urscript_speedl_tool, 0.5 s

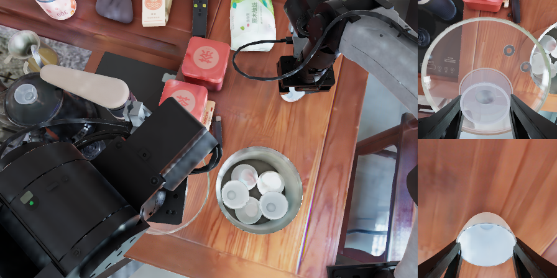R 196 583 260, 0 100 -1, 100 0 3, 54. L -74 417 32, 2 99 16, 99 0 -12, 51. Camera 630, 1 97 24, 100 -1 0

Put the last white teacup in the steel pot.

speedl(in_tool([-0.035, -0.014, -0.088, -0.01, 0.00, 0.15]), a=5) # right
rq_move(129) # right
speedl(in_tool([0.002, 0.002, 0.001, 0.00, 0.00, 0.00]), a=5) # left
rq_move(138) # left
